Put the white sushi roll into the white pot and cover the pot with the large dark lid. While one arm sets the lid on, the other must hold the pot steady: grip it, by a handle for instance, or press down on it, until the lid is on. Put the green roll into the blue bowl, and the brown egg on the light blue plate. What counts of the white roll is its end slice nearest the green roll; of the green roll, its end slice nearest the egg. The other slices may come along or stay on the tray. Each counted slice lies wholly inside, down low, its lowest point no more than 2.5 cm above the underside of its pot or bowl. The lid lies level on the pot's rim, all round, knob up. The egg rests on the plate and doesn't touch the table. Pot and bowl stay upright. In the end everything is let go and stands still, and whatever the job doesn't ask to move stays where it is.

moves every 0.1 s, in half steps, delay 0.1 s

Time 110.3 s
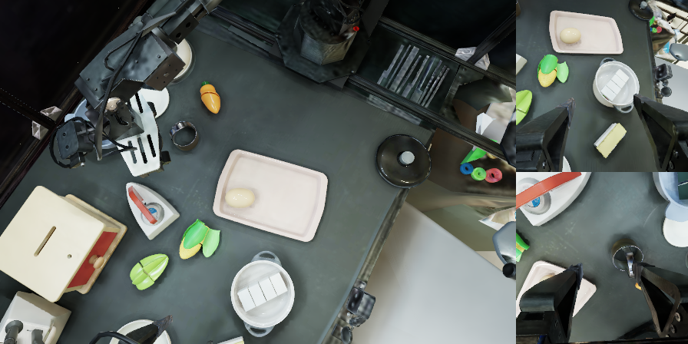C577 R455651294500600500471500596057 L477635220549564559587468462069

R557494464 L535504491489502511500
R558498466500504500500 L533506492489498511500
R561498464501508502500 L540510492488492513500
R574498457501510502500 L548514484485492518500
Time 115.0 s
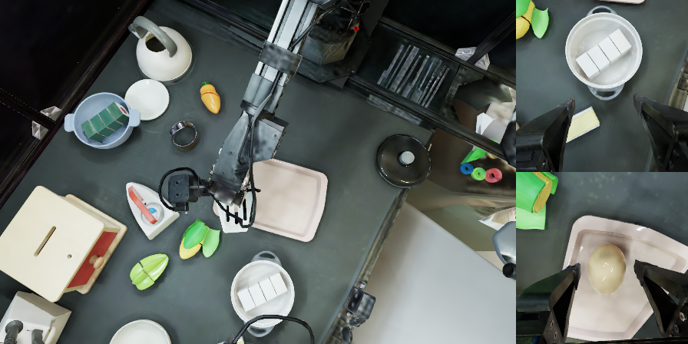C577 R488674275498600501496499600059 L498655212509585552599498486069

R503502501500500500488
R500500500500500500488
R500500500500500500488
R500498500500500500488
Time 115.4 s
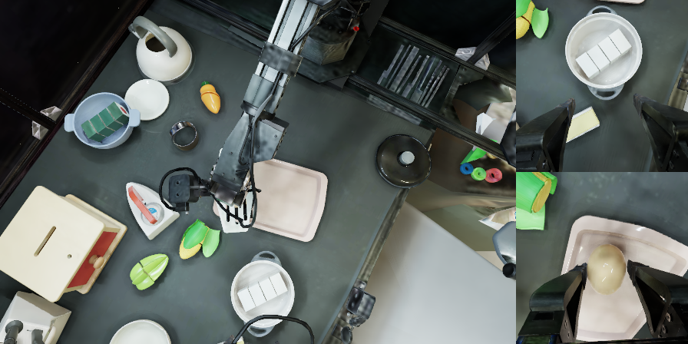C577 R488675276498600501496499600043 L498655212509585552599498486069

R500498500500500500488
R500498500500500500494
R500498500500500500494
R500468500500500500494
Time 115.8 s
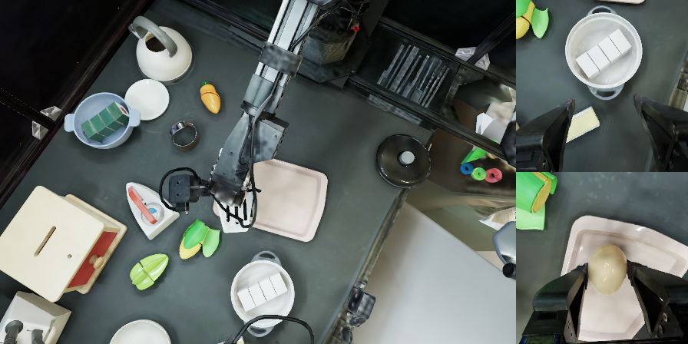C577 R488675276498600501496499600040 L498655212509585552599498486069

R500438500500500500504
R496424495
R489412493494490502500
R485406499494478502500
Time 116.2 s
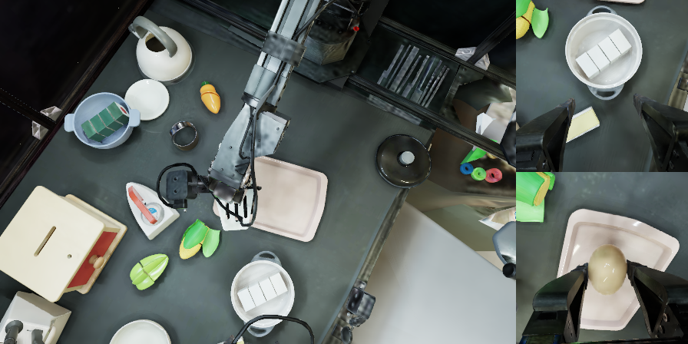C577 R489666277499600504494496600040 L498655212509585552599498486069

R482404503493474503500
R463420522493474503500
R444436540494474502500
R437450549494476502500
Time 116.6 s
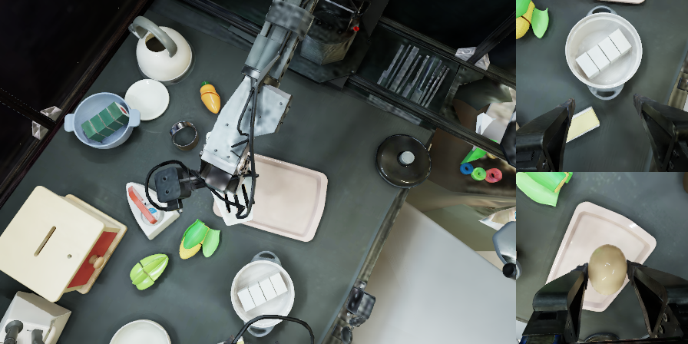C577 R487656279499600503477497597040 L498655212509585552599498486069

R437460554496478501500 L501516502
R436468556496478501500 L503530501
R435476561496478501500 L504542500
R453482545496486501500 L503536501
